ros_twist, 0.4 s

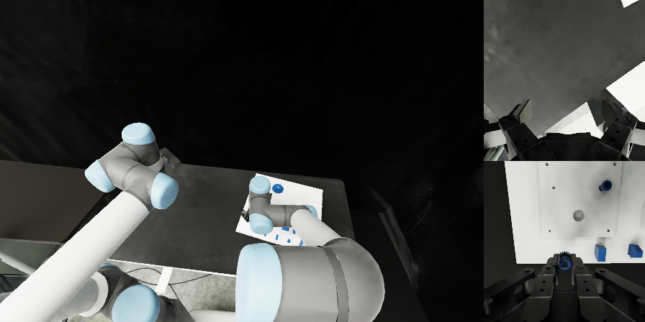R 357 -109 68, -1 0 -100, -27 -96 1, 14. L 336 247 307, 3 0 -100, -68 -74 -2, 85. Camera -127 -43 964, 70 1 -71, 3 -100 3

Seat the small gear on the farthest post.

right_twist: {linear: {x: 0.000, y: 0.000, z: -0.012}, angular: {x: 0.00, y: 0.00, z: 0.00}}
right_gripper: {position: 0.000}
left_twist: {linear: {x: 0.000, y: 0.000, z: 0.000}, angular: {x: 0.00, y: 0.00, z: 0.00}}
left_gripper: {position: 0.085}
